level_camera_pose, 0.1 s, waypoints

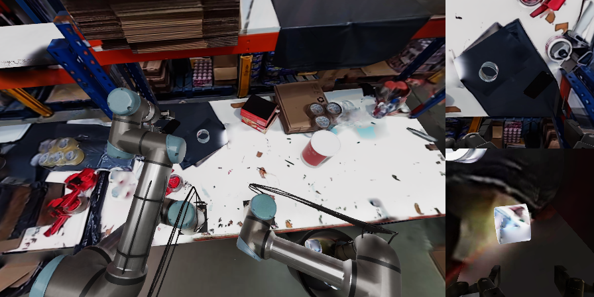R 619 1383 -41, -8 84 54, -99 -11 3, 70. L -287 643 494, -4 87 49, -100 -1 -6, 88. Camera 1815, -2 88 47, 100 2 0
R655846240492584554401489503070 L428661374496587549400499494088

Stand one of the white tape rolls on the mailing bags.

R657865239497586551400498498088
